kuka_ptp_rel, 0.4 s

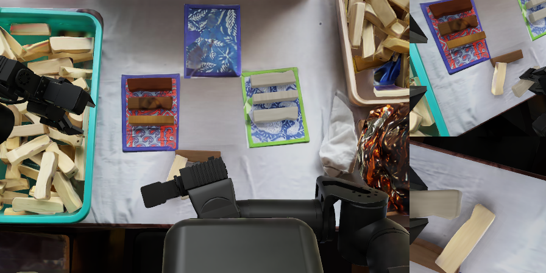R joints -29 -11 90 -100 61 73 89, 235 38 66, -1 0 -100, 95 30 -1, 32. L joints -17 58 -27 -97 -6 -2 -85, 373 296 194, -15 -41 -90, -94 34 0, 54. Camera 146 33 1171, 19 0 -98, 0 -100 0

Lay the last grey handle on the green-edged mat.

R: PTP_REL {A1 -1.43, A2 -11.13, A3 -8.74, A4 -5.47, A5 -6.07, A6 -5.14, A7 -1.21}
R: GRIP(0.0)
L: GRIP(54.9)
